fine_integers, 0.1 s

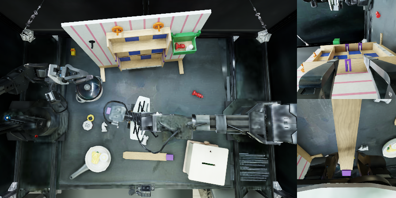R 22 56 163, 10 45 -89, -98 21 0, 33. L 170 215 210, -12 -99 -1, 2 1 -100, 40. Camera 15 -2 855, 11 -1 -99, 0 -100 1
2171,5590,16342,-17142,21291,4192,3338,17033,21544,21029,-1438,-21805,21560,3987

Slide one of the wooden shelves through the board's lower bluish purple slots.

5789,6639,19017,-16534,21460,4344,0,17021,21545,21028,-1445,-21803,21556,3998
